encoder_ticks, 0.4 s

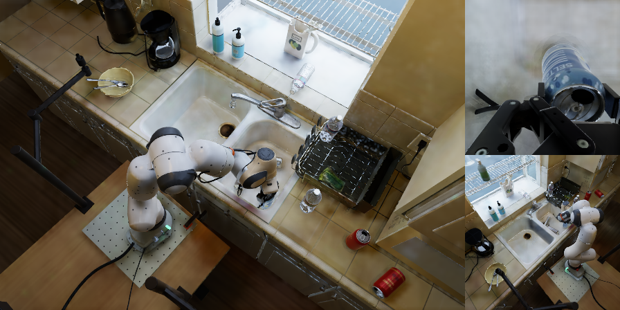R joints -44 13 7 -134 -23 150 68, 414 -334 -83, -4 -18 -98, 99 9 -6, 64. Camera -113 -530 1410, 35 28 -89, 64 -77 1
1549,2192,2130,520,1788,3758,2819,64

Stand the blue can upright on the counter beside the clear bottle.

1527,2044,2153,521,1928,3607,2682,24
